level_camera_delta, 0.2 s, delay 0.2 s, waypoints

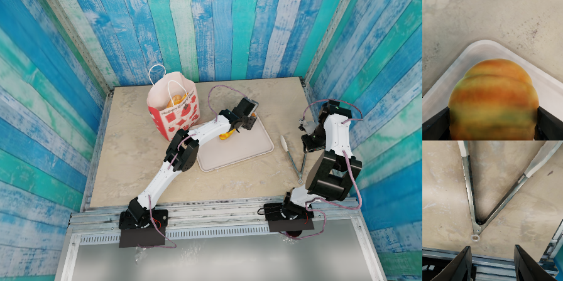R 394 844 430, 0 100 -1, 96 1 27, 33. L 162 916 646, 40 73 56, 81 0 -58, 58. Camera 980, -2 87 49, 100 2 0

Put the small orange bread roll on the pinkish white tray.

R499500500499499500501 L496531497496501503459
